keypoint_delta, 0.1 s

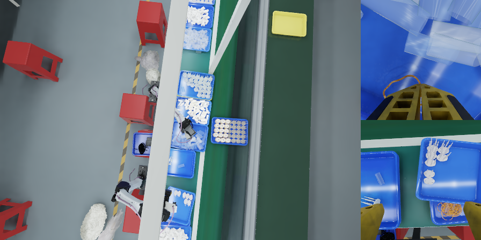R -77 1148 -437, 48 87 -6, -13 0 -99, 94. L 51 1417 69, 6 99 -15, -93 0 -38, 0. Camera 1453, 0 99 11, 100 0 0

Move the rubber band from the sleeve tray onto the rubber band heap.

R500500500500500505499500496 L498458503496500499505500503
